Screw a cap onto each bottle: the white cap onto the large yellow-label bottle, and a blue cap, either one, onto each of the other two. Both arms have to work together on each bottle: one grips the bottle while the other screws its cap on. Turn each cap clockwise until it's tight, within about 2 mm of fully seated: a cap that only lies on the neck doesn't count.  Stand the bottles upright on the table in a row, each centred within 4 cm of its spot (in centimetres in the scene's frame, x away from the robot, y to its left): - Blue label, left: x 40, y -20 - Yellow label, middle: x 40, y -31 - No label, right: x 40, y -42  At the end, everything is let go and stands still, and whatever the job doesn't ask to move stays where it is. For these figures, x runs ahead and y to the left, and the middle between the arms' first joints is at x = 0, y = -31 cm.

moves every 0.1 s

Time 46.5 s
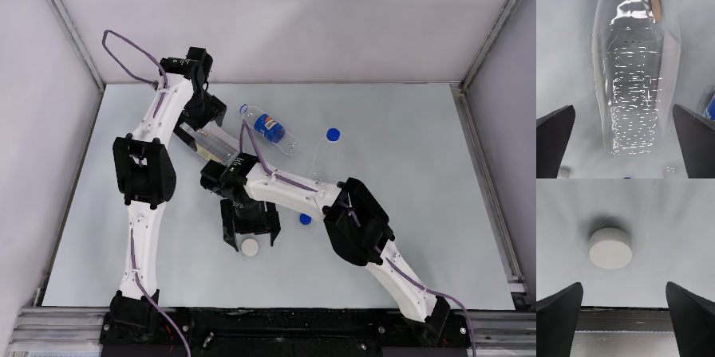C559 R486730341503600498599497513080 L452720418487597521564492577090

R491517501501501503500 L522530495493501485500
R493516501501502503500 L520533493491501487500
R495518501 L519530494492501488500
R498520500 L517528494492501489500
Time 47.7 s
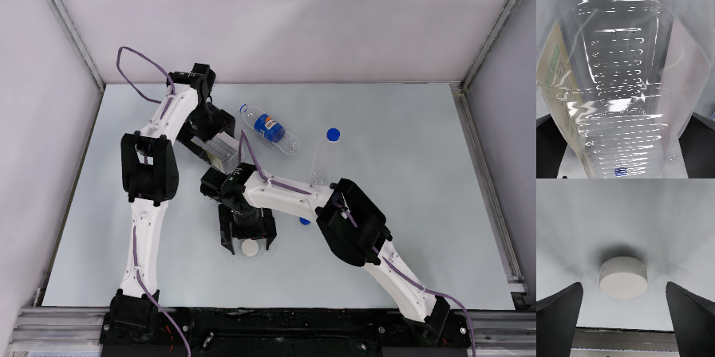C559 R483738342499600500599501512080 L459734416503599510563491577090

R500513498 L505513497497500497500
R501512498 L505509498498500497500
R501511498 L505507498498500497500
R501511498 L505507497498500497500
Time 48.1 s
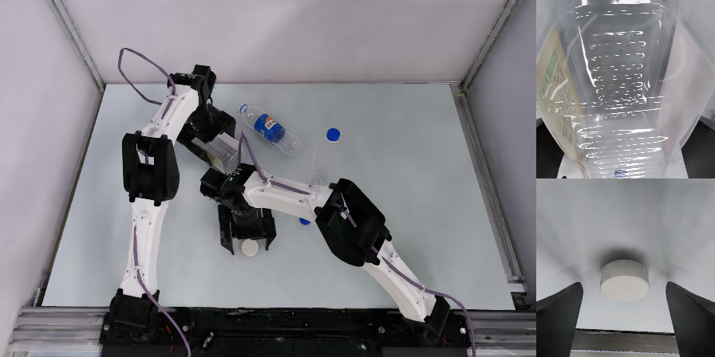C559 R483738342499600500599501512080 L460735416503599510563491577090

R502511497 L505507497498500497500
R502510498 L504507497498500497500
R502507498 L503507497
R501504499 L502505498
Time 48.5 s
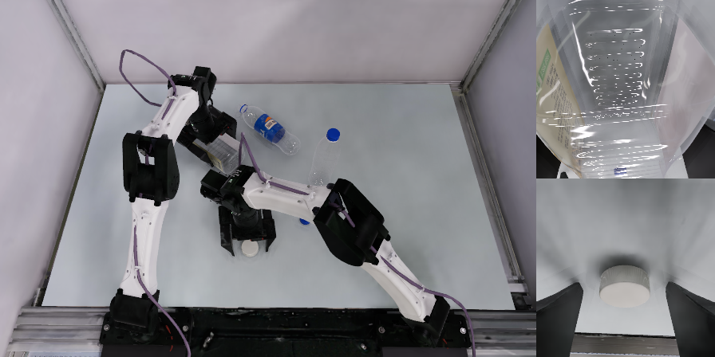C559 R483740342499600499599501512080 L461736416505599509563490577090

R501504499 L500503499
R501504498
R501504498
R501504498
R502504498
R501504498
R502504498
R502504498
R502504498
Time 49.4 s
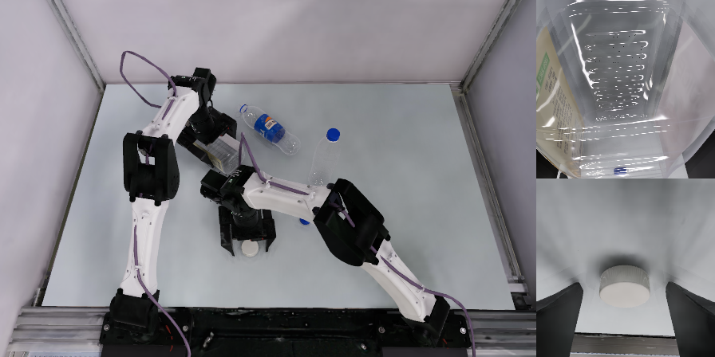C559 R483740342499600499599501512080 L461737416506600508563490577090

R502504498499500499460 L500499500500500500460
R502504498499500499460 L500499500500500500460
R501504499499500499460 L500499500500500500460
R500504500500500499460 L500499500500500500460
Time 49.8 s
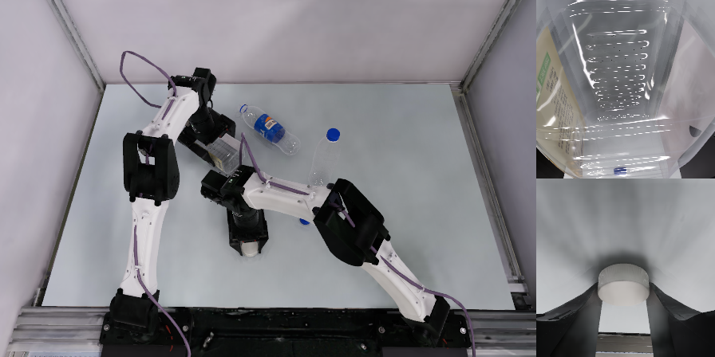C559 R483740342500600498599500511042 L461737416506600508563490577080

R500504500500500499460 L500499500500500500460
R500504501500500499460
R500504501500500499460
R500496500 L499491499
R500489500 L499484498
R500478501 L498469497
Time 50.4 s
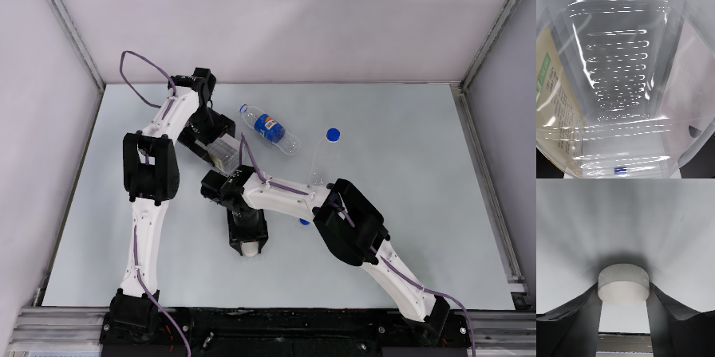C559 R483740342500600498599500511041 L461736415506600507563491577080

R499466501 L497455497
R501456502502496501490 L498450496503502500490
R505448502503492502490 L498456492503504501490
R511447502504485502490 L500467487502507502490
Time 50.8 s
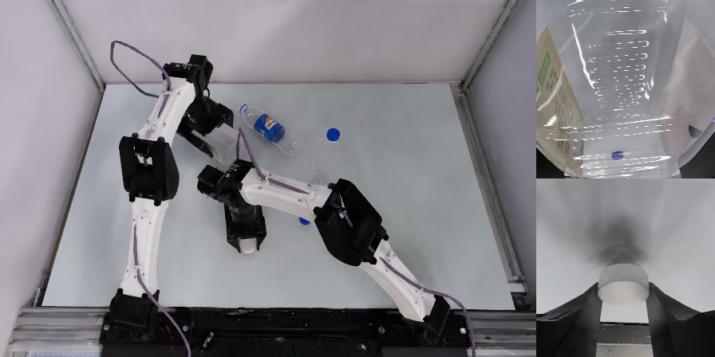C559 R483736342501600498599499513041 L460726416506599509563489577080

R515443503506480503490 L503464488505510502490
R516436506508475505490 L507461493511513501490
R516432509510472507490 L509458495515516501490
R519433511511470507490 L513462495517518501490
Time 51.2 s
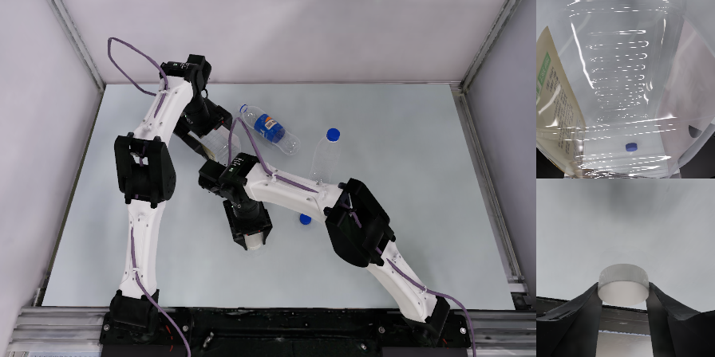C559 R486727342500600500595500533041 L460722411506599509569489572080

R521437512511469507490 L518467501520520501490
R524441512511469505490 L521475503521522502490
R528445511511469504490 L521480504522522503490
R531449511511469503490 L521481506523523503490
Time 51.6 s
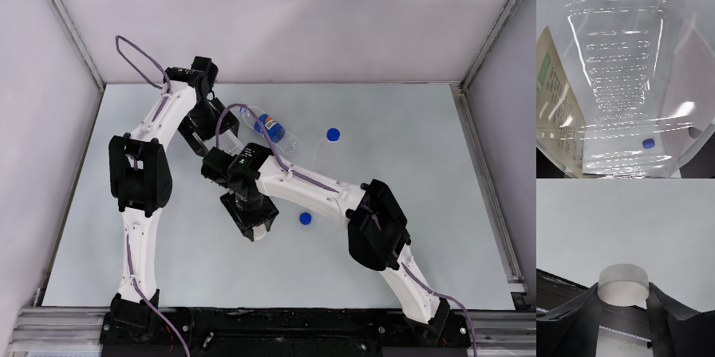C559 R490716343494600506582502557041 L464720408508598518580483557080

R533450512511469503490 L522480507524523503490
R533450513511470503490 L523479509526523502490
R532450513511470503490 L523480509526524502490
R532451512512470503490 L524480508526524502490
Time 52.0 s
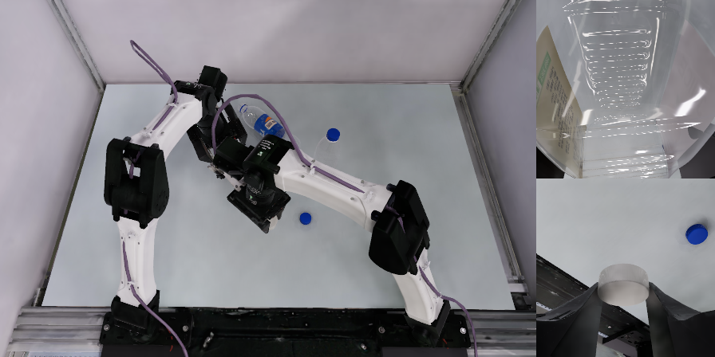C559 R496708346490599510566500575041 L468721405511596527589479541080

R532452510512469502490 L525480510527524503490
R532453509512469502490 L526480509527524503490
R531452509512469502490 L527480507527524503490
R531454508512469502490 L527479506527523502490
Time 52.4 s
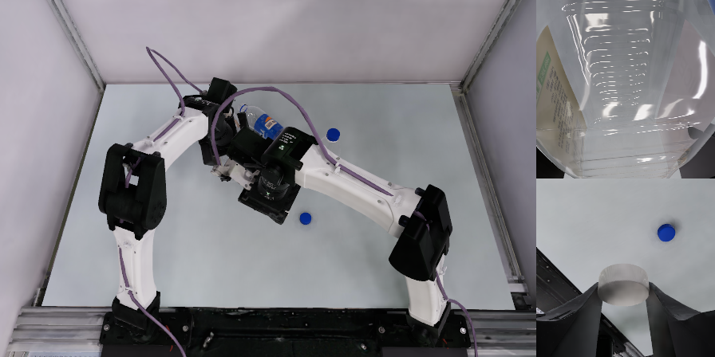C559 R503699348485598513543494590041 L474723403515592537596477518080

R531455506512470502490 L527478506527523502490
R531456504511469502490 L527477505527523502490
R529456502511469502490 L527477505527523502490
R528457501511469502490 L527477503528523502490
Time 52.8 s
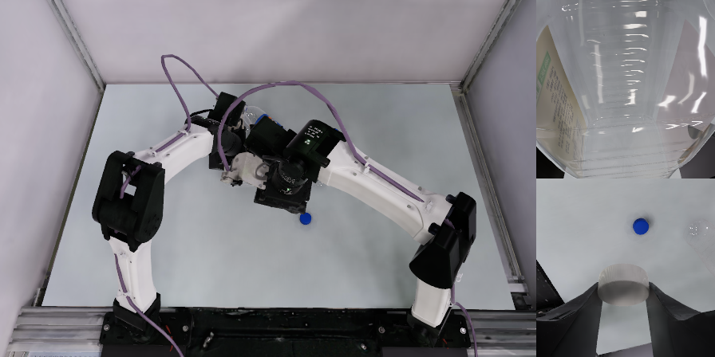C559 R510691350480597517518486597041 L479725399521587545598479495080

R528459498511469502490 L527476501528522502490
R527460496511469502490 L527474500528522502490
R527461495511469502490 L528472500529522501490
R525462494511469502490 L527472499529522500490
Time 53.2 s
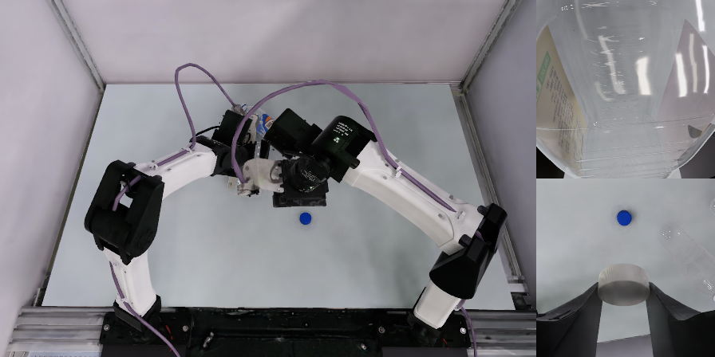C559 R516682350475595520488477597041 L485726393530580553594485470080

R524464493511469502490 L526472497529522500490
R523466492511469501490 L526471495529521499490
R522467491511469501490 L528470493529521499490
R521468490511469501490 L528468491529521498490
